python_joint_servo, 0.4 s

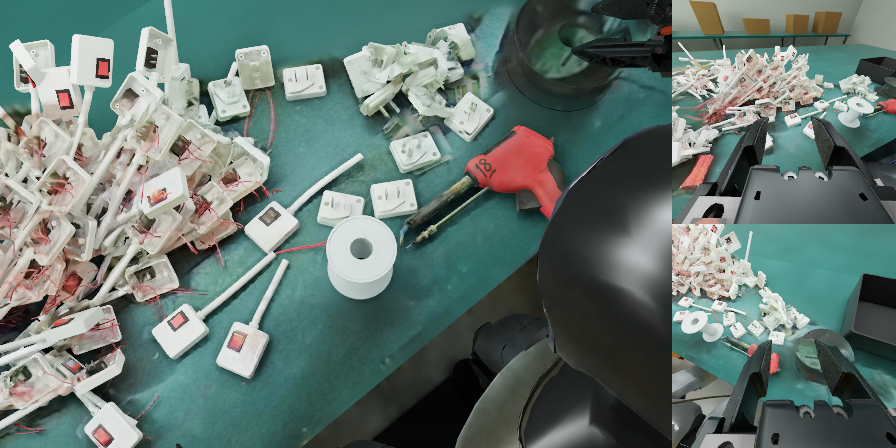R joints -4 -41 -46 -42 -3 83 82, 233 -257 168, 73 36 -58, 40 -91 -6, 47. L joints 17 16 69 -40 -20 43 -80, 171 268 162, 89 -36 -27, -37 -93 3, 48. Camera 63 165 770, 27 -20 -94, -62 -78 -1
right.servo_j([-0.072, -0.721, -0.795, -0.730, -0.053, 1.442, 1.431])
right.gripper.move(0.047)
left.servo_j([0.292, 0.275, 1.211, -0.695, -0.351, 0.751, -1.392])
left.gripper.move(0.048)

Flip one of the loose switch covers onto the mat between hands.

right.servo_j([-0.088, -0.686, -0.778, -0.817, 0.123, 1.477, 1.268])
right.gripper.move(0.046)
left.servo_j([0.342, 0.233, 1.081, -0.721, -0.375, 0.653, -1.278])
